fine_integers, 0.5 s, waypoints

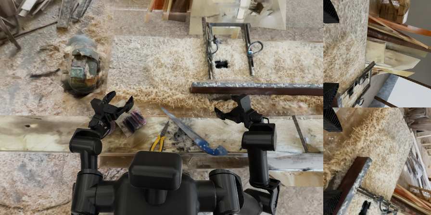R 444 -337 116, 65 40 -64, 55 -83 4, 101. L 491 165 118, 84 -46 -27, -38 -88 30, 102. Camera 11 -5 1263, 33 -2 -94, 0 -100 2
44395,-33748,11634,-25489,-7938,-12070,10148,49062,16453,11792,21746,-2025,15173,10159

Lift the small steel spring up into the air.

40019,-36089,10231,-24742,-12362,-8929,3890,39951,10022,13309,16560,-4514,13162,1825
